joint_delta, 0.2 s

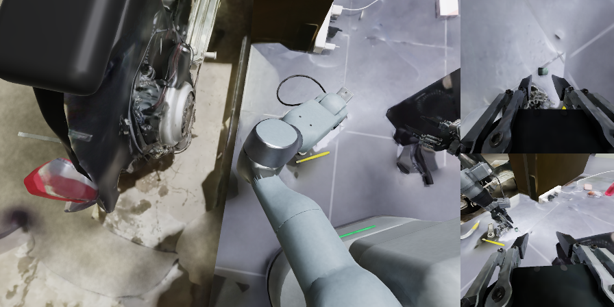R joints -43 3 -66 115 57 31 28, 301 -325 391, 78 22 -59, 28 -96 1, 59. L joints 2 -85 86 -59 -83 33 -2, 424 -120 213, 7 -31 -95, -87 -48 10, 41. Camera 227 324 1284, 17 -5 -98, -30 -96 0

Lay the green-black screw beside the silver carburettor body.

R500500500500500500500501 L454571479360471532444501
